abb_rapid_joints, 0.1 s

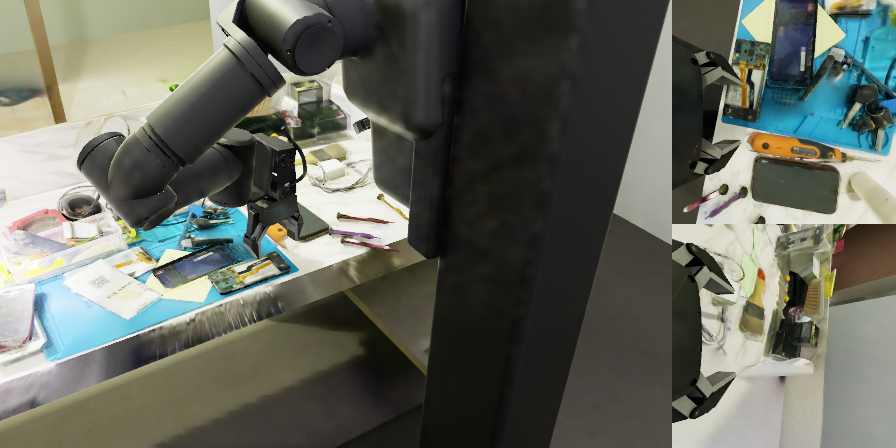R joints 11 -8 1 -123 -5 53 6, 457 -219 109, 80 13 -59, 17 -99 0, 107. L joints -12 57 -56 -126 120 18 79, 210 168 37, 1 0 -100, 19 -98 0, 84. Camera -776 635 807, 71 -44 -55, -52 -85 0
T_ROB_R: MoveAbsJ [10.8,-8.5,0.9,-123.4,-5.1,53.2,5.6], vmax, fine, tool0;
T_ROB_R: g_MoveTo 106.6;
T_ROB_L: MoveAbsJ [-11.7,56.5,-56.5,-125.8,120.3,17.6,79.3], vmax, fine, tool0;
T_ROB_L: g_MoveTo 83.8;

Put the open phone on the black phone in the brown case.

T_ROB_L: MoveAbsJ [-6.4,57.0,-54.8,-129.2,120.3,1.1,81.0], vmax, fine, tool0;
T_ROB_L: g_MoveTo 85.0;
